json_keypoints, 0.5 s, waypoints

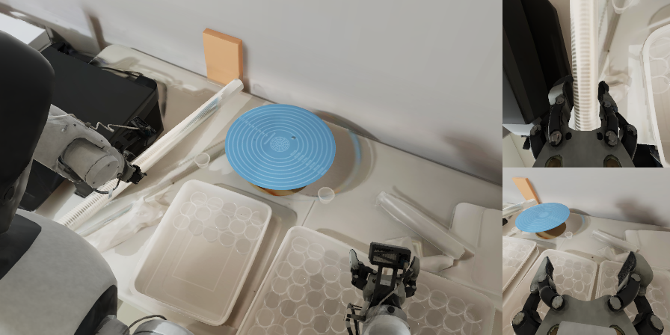R 439 -471 218, 94 24 -24, 24 -97 0, 120. L 462 168 121, 53 8 -84, -23 -95 -24, 40. Camera -66 -405 1108, 54 25 -81, 41 -91 0
{"right": {"points": [325.9, -499.6, 247.1, 421.8, -403.4, 217.9, 455.8, -539.4, 217.6]}, "left": {"points": [398.6, 157.6, 222.2, 455.5, 139.3, 113.8, 469.0, 196.1, 128.1]}}

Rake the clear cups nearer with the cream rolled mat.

{"right": {"points": [326.1, -499.7, 247.2, 421.9, -403.4, 217.8, 455.9, -539.4, 217.6]}, "left": {"points": [410.1, 173.4, 136.4, 477.4, 173.8, 36.6, 481.5, 192.8, 41.4]}}
